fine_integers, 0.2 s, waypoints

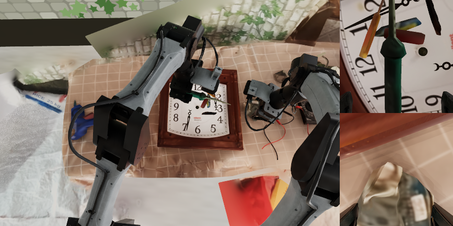R 436 -249 21, 10 32 -94, 96 -27 1, 67. L 455 -14 84, 3 -26 -97, -97 22 -9, 86. Camera 101 16 702, 39 4 -92, 10 -99 0
43603,-24862,2132,-23280,-17620,-4071,6736,45493,-1408,8380,18453,-23459,3353,8642

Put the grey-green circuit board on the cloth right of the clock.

43530,-24496,1911,-23104,-17508,-4206,2607,45492,-1711,8386,18435,-23410,3422,8684
